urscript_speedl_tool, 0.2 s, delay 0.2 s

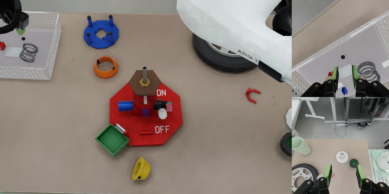R 290 459 381, 70 71 -3, -4 0 -100, 51. L -396 795 662, 0 100 0, 86 0 -50, 28. Camera 861, -1 88 47, 100 1 0

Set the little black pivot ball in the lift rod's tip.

speedl(in_tool([0.000, 0.000, 0.000, 0.00, 0.00, 0.00]), a=5) # right
rq_move(98) # right
speedl(in_tool([-0.001, 0.005, 0.002, 0.00, -0.01, 0.01]), a=5) # left
rq_move(168) # left
